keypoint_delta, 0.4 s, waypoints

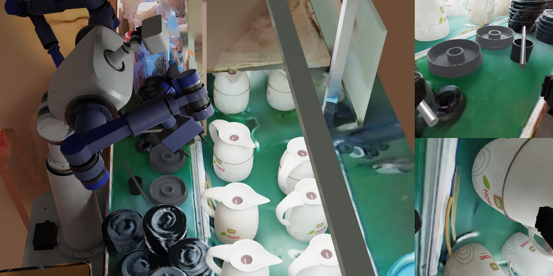R -45 1600 1529, 51 85 12, 79 -52 33, 82. L -363 1648 1693, 69 31 -66, -69 0 -72, 81. Camera 1774, 0 71 70, 100 0 0

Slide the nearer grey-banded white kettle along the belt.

R504524522499493572514479508 L500500500497500497503500503
